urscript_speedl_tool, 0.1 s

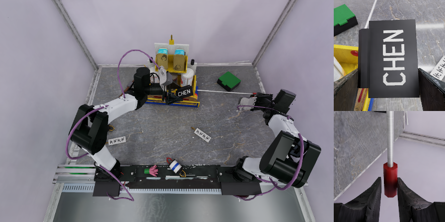R 451 701 478, -16 48 86, 6 -87 49, 15. L 42 630 451, 99 11 6, 5 7 -100, 64. Camera 857, -3 87 49, 100 3 0

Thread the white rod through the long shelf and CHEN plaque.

speedl(in_tool([0.000, 0.000, 0.000, 0.00, 0.00, 0.00]), a=5) # right
rq_move(255) # right
speedl(in_tool([-0.074, 0.049, -0.009, 0.11, -0.13, 0.97]), a=5) # left
rq_move(186) # left
